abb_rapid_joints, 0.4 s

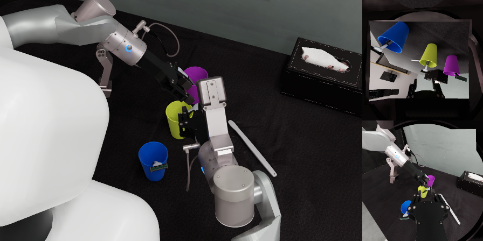R joints 2 32 -26 -132 34 44 -11, 424 -30 207, 77 54 -34, 57 -82 -2, 34. L joints -73 35 82 -74 112 -40 35, 508 24 148, 14 -73 -67, 84 45 -31, 53. Camera -115 -229 938, 55 24 -80, 39 -92 0
T_ROB_R: MoveAbsJ [1.6,32.1,-26.1,-132.2,33.7,43.7,-11.3], vmax, fine, tool0;
T_ROB_R: g_MoveTo 34.4;
T_ROB_L: MoveAbsJ [-73.4,34.7,81.7,-74.1,112.5,-39.8,35.3], vmax, fine, tool0;
T_ROB_L: g_MoveTo 53.2;

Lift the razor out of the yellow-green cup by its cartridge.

T_ROB_R: MoveAbsJ [1.8,32.0,-26.0,-132.3,33.8,43.8,-11.4], vmax, fine, tool0;
T_ROB_L: MoveAbsJ [-76.1,32.9,84.7,-71.3,116.7,-37.0,40.9], vmax, fine, tool0;
T_ROB_L: g_MoveTo 52.8;
